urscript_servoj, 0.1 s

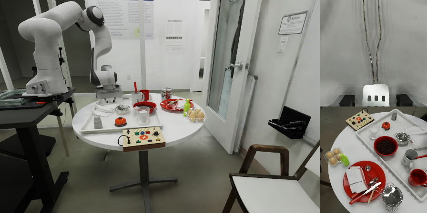R joints 53 60 -19 -130 -63 199 41, 281 251 20, 0 0 -100, 95 32 0, 43. Camera 441 -1025 441, 18 92 -35, 98 -19 0
servoj([0.9302, 1.0500, -0.3384, -2.2739, -1.0929, 3.4679, 0.7149])
rq_move(114)

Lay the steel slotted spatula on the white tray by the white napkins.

servoj([0.9279, 1.0455, -0.3351, -2.2850, -1.0680, 3.4688, 0.6923])
rq_move(104)
